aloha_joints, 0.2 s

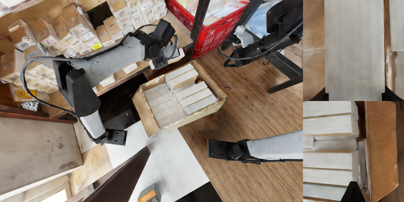R joints -1 104 88 -63 -22 -26, 381 -267 141, 19 36 -91, 47 -85 -24, 0. L joints -37 121 101 -44 -15 36, 434 44 111, 50 -6 -86, -81 -37 -45, 41. Camera 54 -10 567, 29 17 -94, 10 -98 -15
[-0.650, 2.106, 1.771, -0.768, -0.260, 0.620, 0.41, -0.018, 1.807, 1.533, -1.098, -0.376, -0.447, 0.00]

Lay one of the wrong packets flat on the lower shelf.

[-0.610, 2.117, 1.797, -0.597, -0.360, 0.695, 0.15, -0.018, 1.807, 1.533, -1.098, -0.376, -0.447, 0.00]
